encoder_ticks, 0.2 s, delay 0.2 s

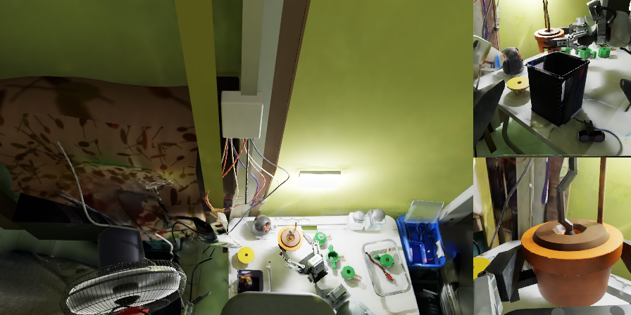R joints -77 38 -11 104 23 27 10, 406 -113 93, 82 57 -9, 57 -81 10, 82. L joints 126 -65 -35 -116 -15 -34 37, 189 96 127, 67 -74 -9, -74 -67 0, 101. Camera 15 54 1300, 49 1 -87, 2 -100 0
1172,2483,1928,3227,2314,2355,2160,82,3480,1312,1651,730,1882,1657,2463,101

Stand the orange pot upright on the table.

1172,2517,1938,3184,2345,2363,2115,41,3480,1312,1651,730,1882,1657,2463,101
